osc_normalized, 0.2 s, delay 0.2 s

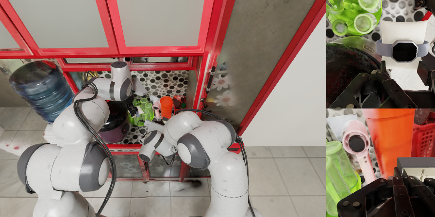R 634 -7 106, 92 -27 -29, -33 -93 -16, 4. L 580 177 279, 0 1 -100, -87 -50 0, 53. Camera -43 -24 1075, 63 1 -78, -1 -100 -1

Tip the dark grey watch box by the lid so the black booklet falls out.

[-0.006, 0.000, -0.026, -0.218, -0.025, 0.024, 0.99, 0.000, 0.000, 0.000, 0.000, 0.000, 0.000, 0.69]
